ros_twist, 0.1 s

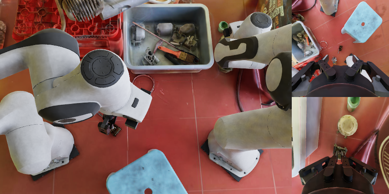R 347 -382 74, 1 0 -100, 23 -97 0, 10. L 40 70 423, 1 0 -100, -92 40 -1, 85. Camera -138 11 1185, 28 -3 -96, -1 -100 2

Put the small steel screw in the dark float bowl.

right_twist: {linear: {x: -0.002, y: 0.002, z: -0.008}, angular: {x: -0.01, y: 0.06, z: 0.00}}
right_gripper: {position: 0.024}
left_twist: {linear: {x: 0.000, y: 0.000, z: 0.000}, angular: {x: 0.00, y: 0.00, z: 0.00}}
left_gripper: {position: 0.085}
